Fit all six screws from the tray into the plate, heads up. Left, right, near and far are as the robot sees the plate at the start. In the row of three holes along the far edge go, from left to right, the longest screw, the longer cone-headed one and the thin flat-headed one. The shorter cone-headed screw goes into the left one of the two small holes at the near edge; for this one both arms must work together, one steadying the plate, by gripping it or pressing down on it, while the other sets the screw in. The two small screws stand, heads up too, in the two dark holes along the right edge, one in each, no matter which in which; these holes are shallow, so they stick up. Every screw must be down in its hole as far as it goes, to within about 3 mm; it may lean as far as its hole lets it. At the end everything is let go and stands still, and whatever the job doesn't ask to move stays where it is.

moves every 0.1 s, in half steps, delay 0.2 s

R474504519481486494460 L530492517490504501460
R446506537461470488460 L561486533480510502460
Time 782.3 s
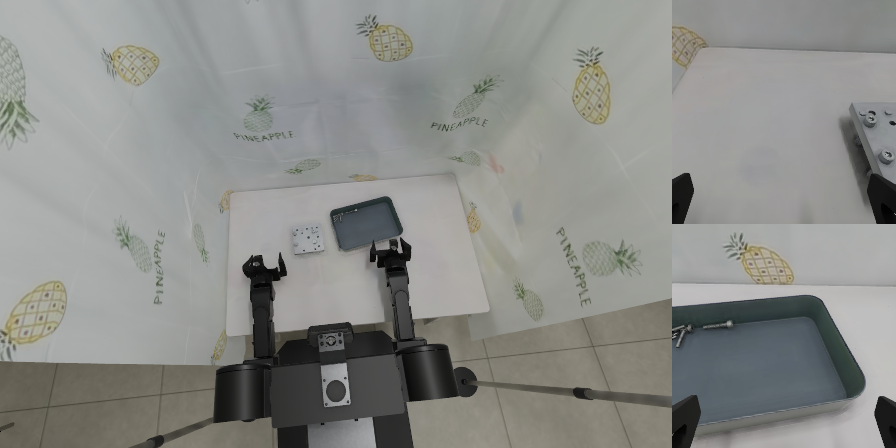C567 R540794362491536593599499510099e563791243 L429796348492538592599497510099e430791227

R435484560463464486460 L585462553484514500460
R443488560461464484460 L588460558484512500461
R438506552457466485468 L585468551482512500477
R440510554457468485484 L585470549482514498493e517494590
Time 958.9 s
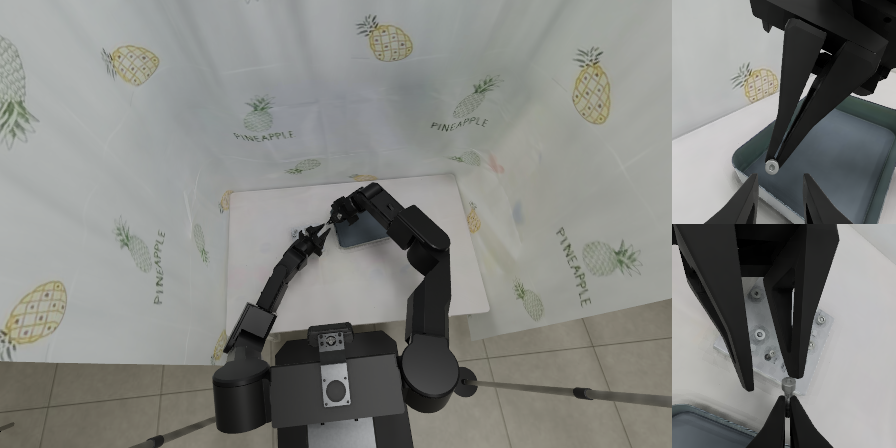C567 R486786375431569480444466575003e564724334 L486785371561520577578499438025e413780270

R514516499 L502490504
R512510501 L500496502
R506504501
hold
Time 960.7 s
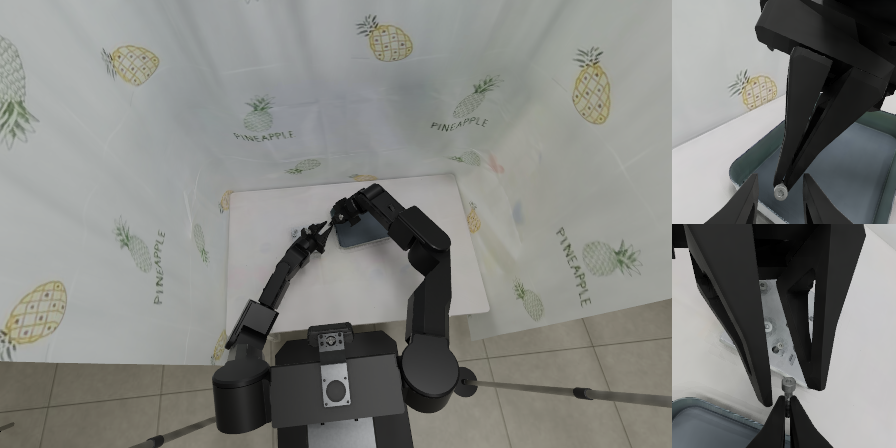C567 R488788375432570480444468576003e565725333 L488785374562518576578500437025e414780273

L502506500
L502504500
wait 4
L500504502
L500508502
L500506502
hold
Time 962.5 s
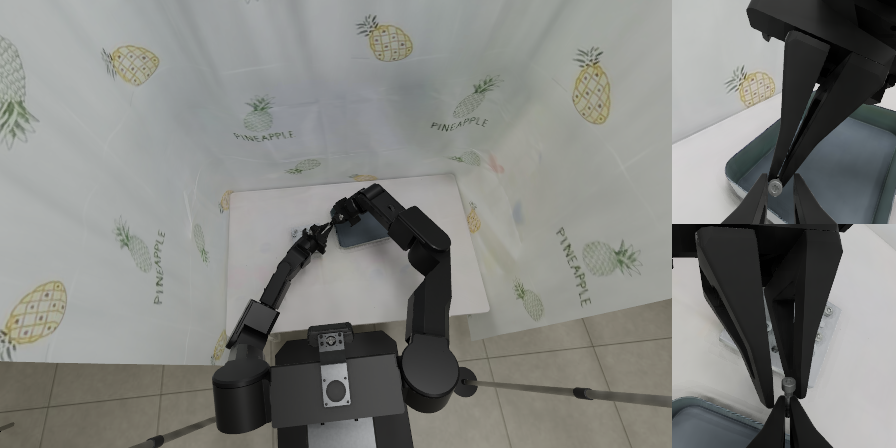C567 R488788375432570480444468576002e565725333 L489787374562518576577500437014e415780273

L498500500500500500505
hold
hold
hold
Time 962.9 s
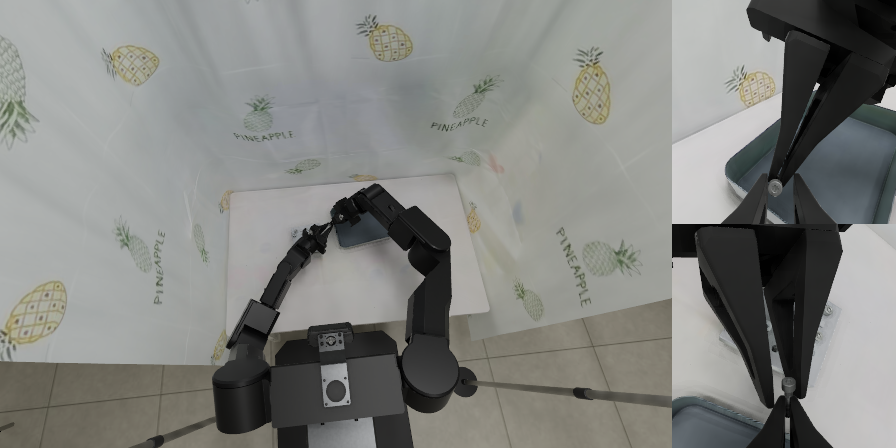C567 R488788375432571480444468576002e565725333 L489787374562518576577500437014e415780273

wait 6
L498502502500500500514
L498502502
L498500502500500500496
L498496500500500500490
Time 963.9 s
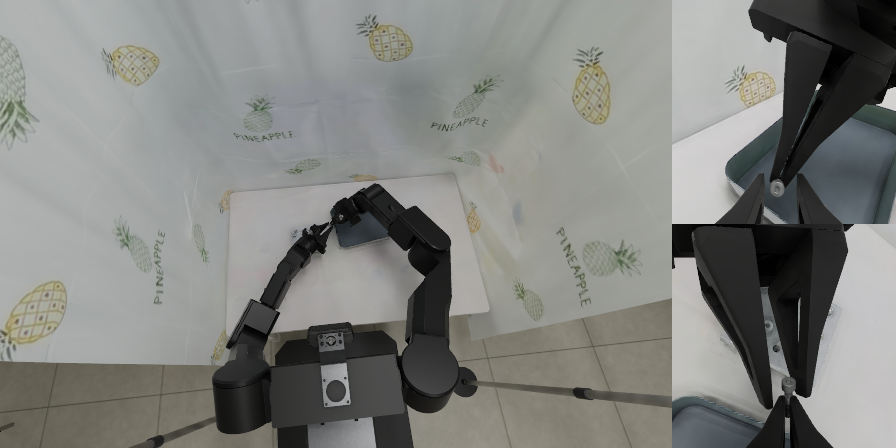C567 R488788375432571480444468576002e565725333 L489787374562518576578500437022e415780273

L496494498500500500495
L494492499
L494492499
L494492499
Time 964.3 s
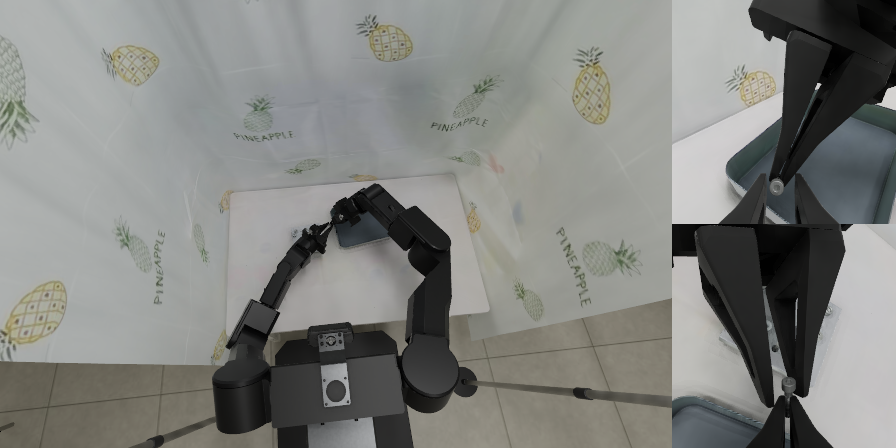C567 R488788375432571480444468576002e565725333 L489787374562519576578500437015e415780273

L496494500502500498495
L494494499502500498495
L494496499500500500493
L494496499500498500493
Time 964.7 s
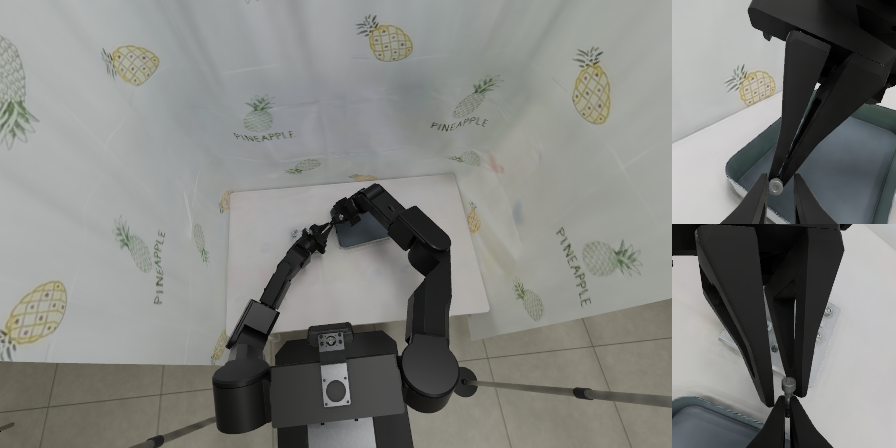C567 R488788375432570480444468576002e565725333 L489786374562519576577500437014e415780273

L496498502500498500495
L502500498500500500495
L500500500500500500495
L500500500500500500495
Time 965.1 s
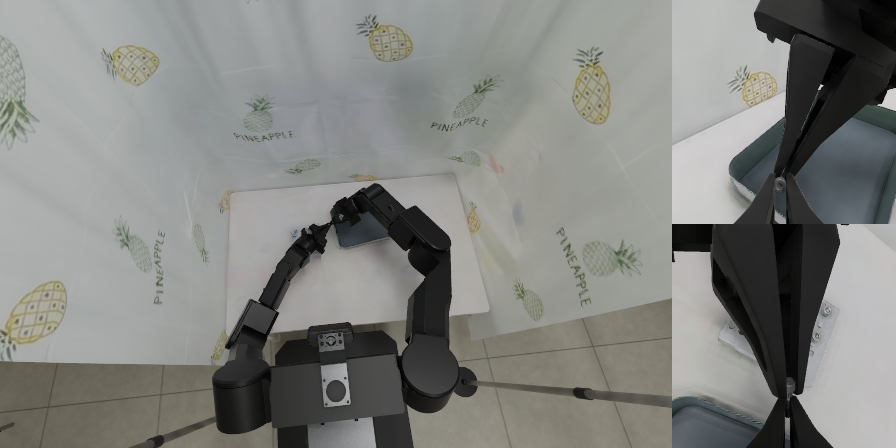C567 R488788375432570480444467576002e565725333 L488786374562519576578500437005e415780273

L500500500500500500505
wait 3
R500502500500500500522
R502502500500500500522
R500500500500500500515
R498496502 L507506495
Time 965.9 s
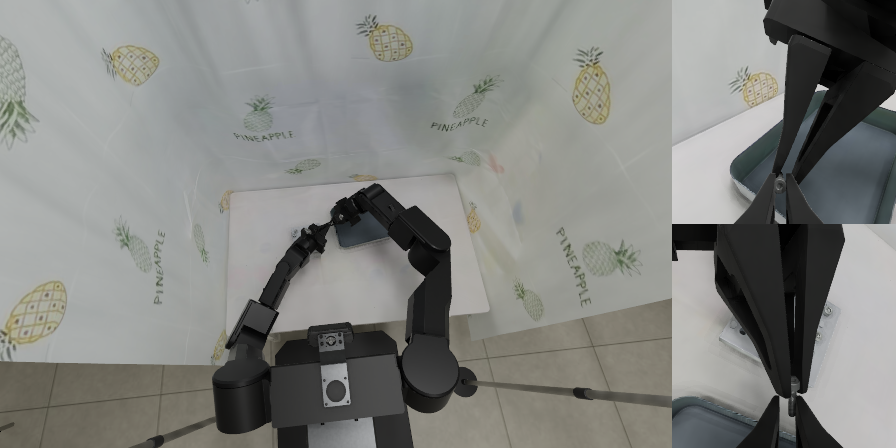C567 R488788375432570480444468576015e565725333 L487785374561518577578500438005e415780273

R498496504 L507506495
R500496504 L504504498
R500496502 L504504498
R513492509 L504504498
R524486517 L502504498
R526494517
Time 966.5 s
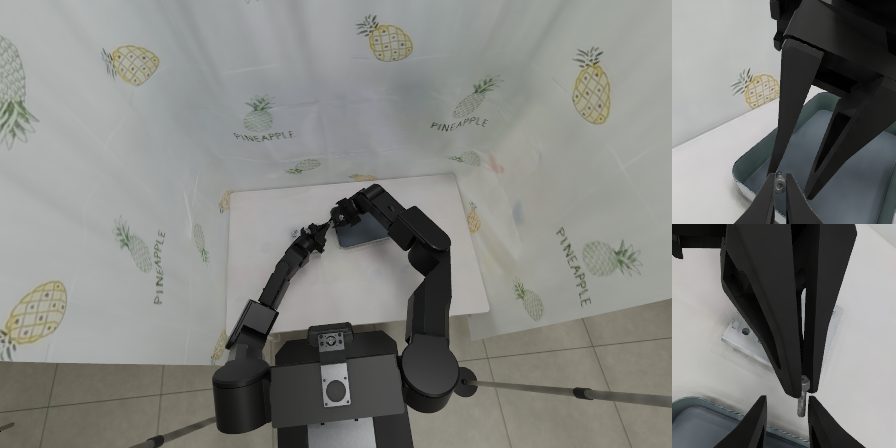C567 R488788374432570479444468576023e565725333 L487785374561518577578500438005e414780273

R532496525
R530498523
R530502523
R528498523
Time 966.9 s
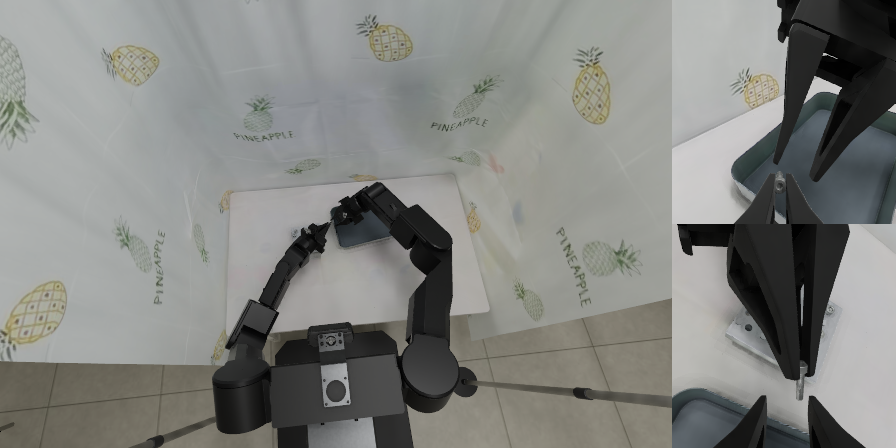C567 R491787375431569478443468576023e566723333 L487785374561518577578500437005e414780273

R526498519
R526498519
R526500519
R524500521
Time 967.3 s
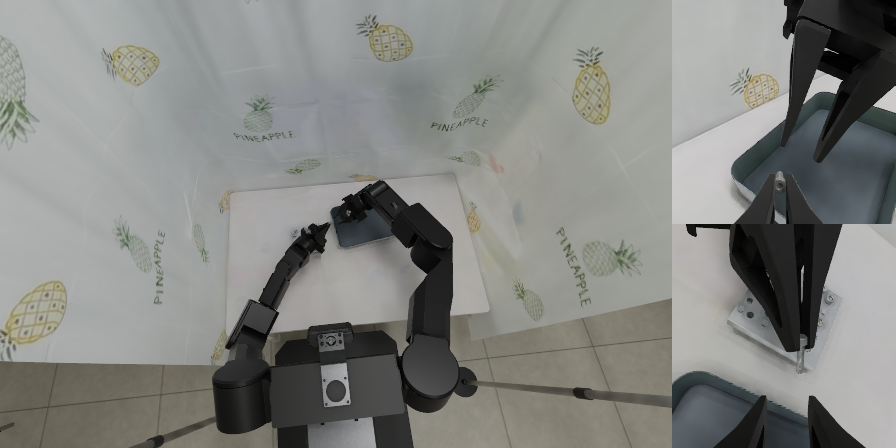C567 R494787378431569478443468576023e565722334 L487785374561518577578500437005e414780273

R520498516
R515498514
R509498509
R509498509
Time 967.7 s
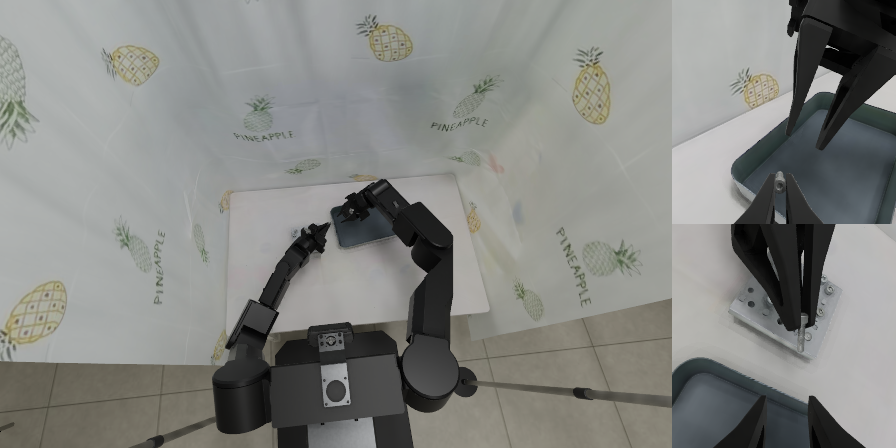C567 R497787379432570478443469576023e565721334 L487785374561518577578500437005e414780273

R509496509
R509496509
R507498507
R506500503
R504502500
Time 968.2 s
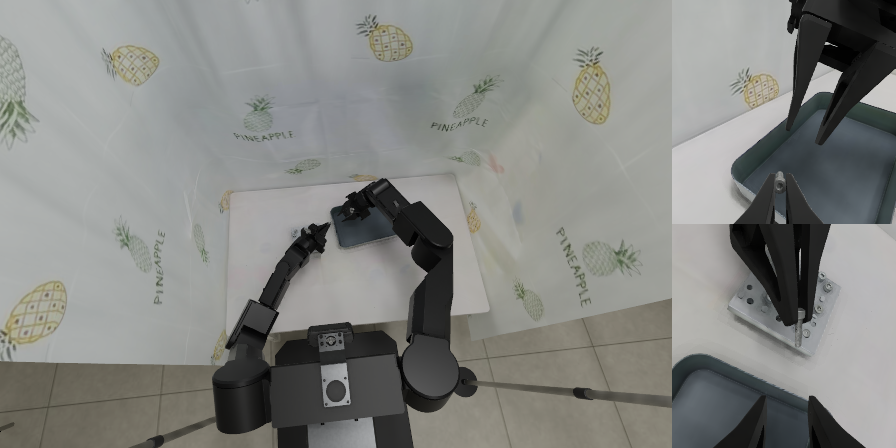C567 R497787380432570479444468576023e565720334 L487785374561518577578500437005e414780273

hold
hold
hold
R500524466506500501500 L491512491483498510500
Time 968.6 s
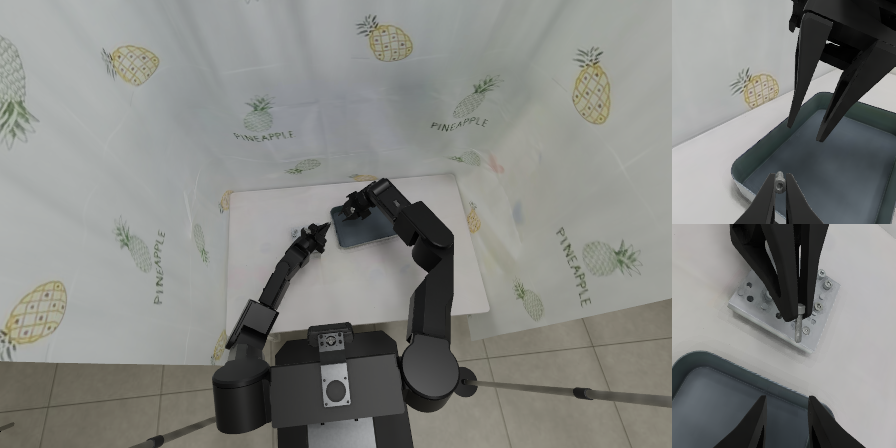C567 R498787380432570479444468576023e567721333 L487785374561518577578500437005e414780273

R499548432512502503500 L484522482465496523500
R491558392509498511500 L482506478465496525500
R484562386509494509500 L478502480467496525500
R473542393513492511500 L478502484467496525500
R476538399513494511500 L477498488467496525500
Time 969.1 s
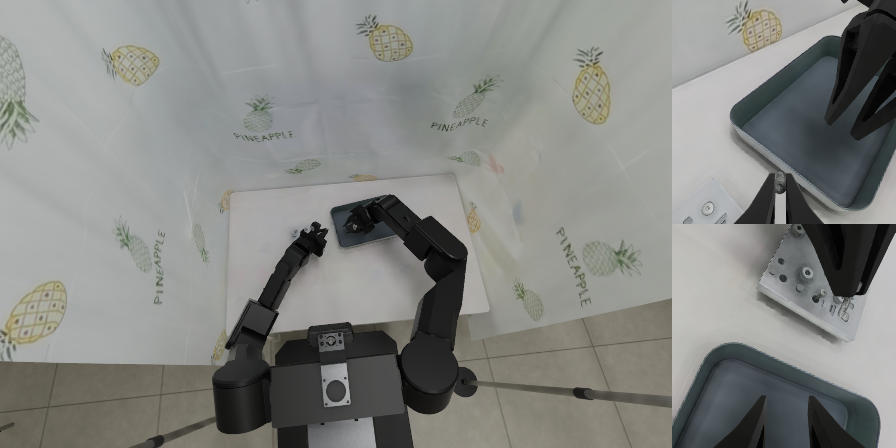C567 R502799370434574489446463576023e579731326 L485793370553548570580497440005e414779273

R483516434507496509500 L479498488467496525500
R488502463497496506500 L483502486467496525500
R485484494499498506500 L485504486465496523500
R488482503 L491504487465496523500
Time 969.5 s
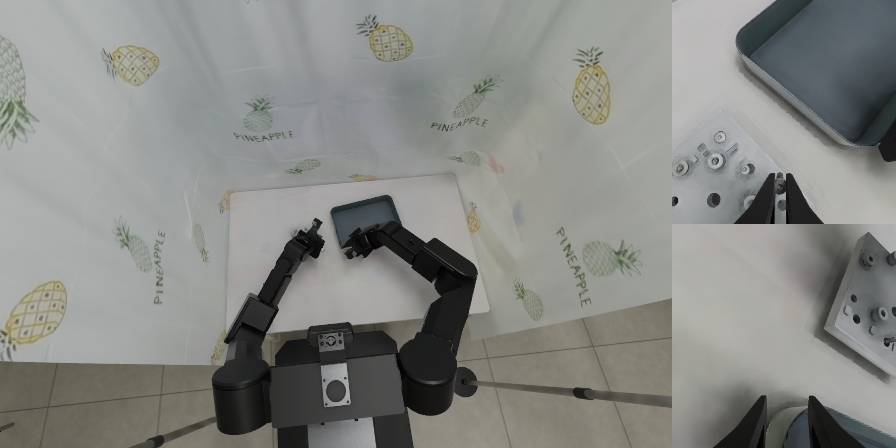C567 R500808355432573493446456572023e587742317 L478798365538576553583497445005e414777277

R488486499 L504518496483498512500
R488486499 L510538501
R490490499 L500538496e494500497
R494494499 L499526492e492498497
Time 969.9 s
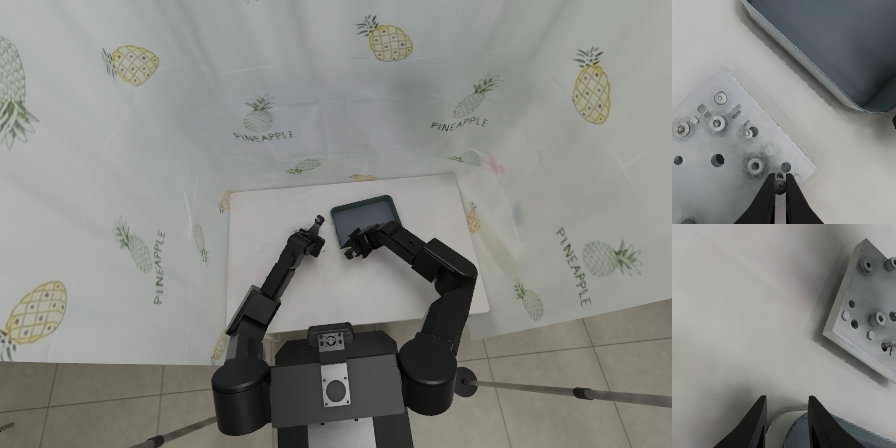C567 R499807355431572492446456572023e587742317 L476799362527588540585498447005e415775283

R496496500 L499514494
R496498500 L490508499
L488508499
L488508499
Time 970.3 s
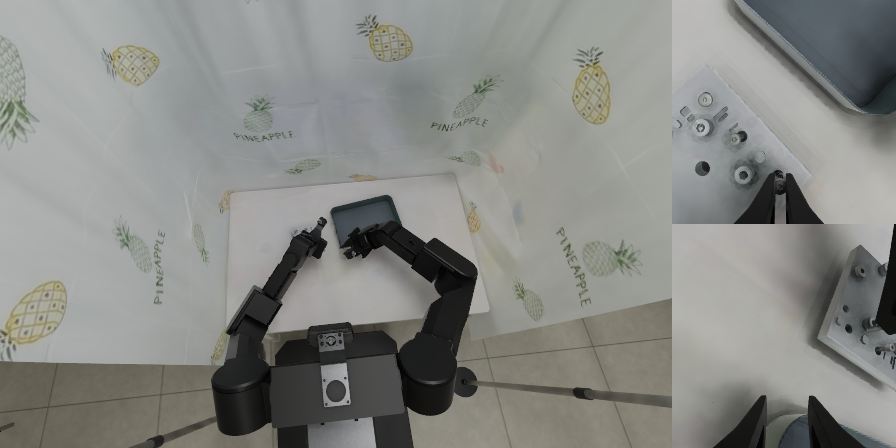C567 R499806355430571492446455571023e587742317 L478802362527588539584498446005e416775283

L492506499
L496504500
hold
hold
